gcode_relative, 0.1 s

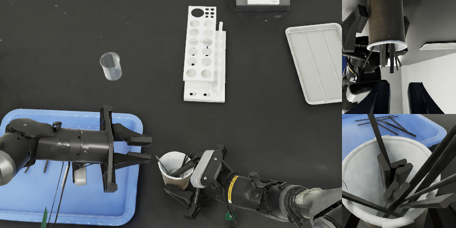R 311 22 44, 37 83 -41, 91 -41 -2, 54. L 320 86 150, 16 -86 -48, 99 14 7, 15. Camera 5 -3 862, 48 5 -87, 4 -100 -4

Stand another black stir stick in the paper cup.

T1 G91 G1 X0.0 Y0.0 Z0.0 A0.0 B0.0 C0.0 S53.6
T2 G91 G1 X2.1 Y12.6 Z0.0 A2.0 B-0.3 C0.3 S20.3
